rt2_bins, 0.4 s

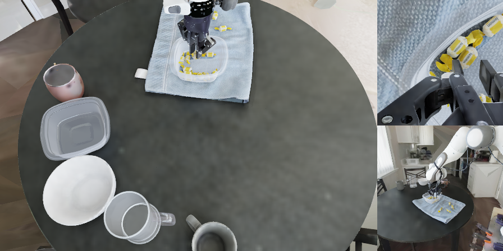R 649 -81 43, -2 -2 -100, 70 71 -3, 25. Camera 1219 -107 655, -45 0 -89, 1 100 0

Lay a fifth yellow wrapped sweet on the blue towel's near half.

0 128 128 116 128 128 127 182
